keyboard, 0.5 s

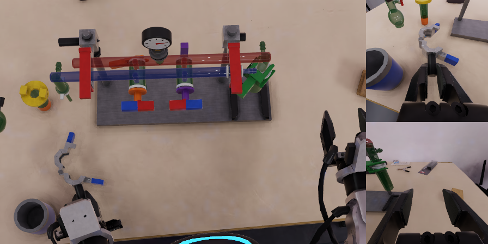R 260 764 234, -8 16 98, 100 1 8, 52. L -180 884 119, -31 49 81, 94 3 35, 15. Camera 927, 0 96 28, 100 0 0

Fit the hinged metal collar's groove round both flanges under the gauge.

L> d2 r2 w1 e1 x15
